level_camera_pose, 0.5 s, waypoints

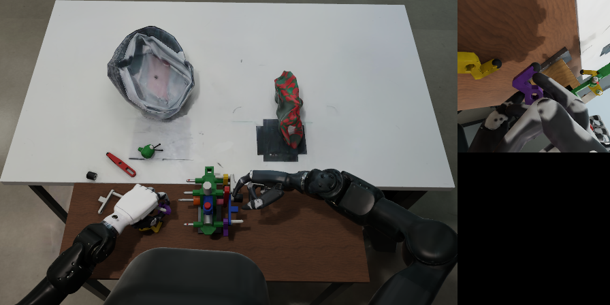R 31 919 379, -88 -3 -48, -47 17 86, 35, tips -75 86 152, -81 140 162, -83 101 130, -110 121 131, -96 103 84. L -161 1039 408, 80 60 -6, 41 -47 78, 21, tips 65 99 154, 69 143 159, 74 111 130, 101 133 132, 88 112 84. Camera 1102, 1 87 49, 100 -1 0
R508730345412497452453517586035t500500500i500500500m500500500r500500500l500500500 L460760352580560494541453578021t500500500i500500500m500500500r500500500l500500500

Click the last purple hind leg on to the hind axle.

R497729356427518434433502574042 L463757344596528497518448583000
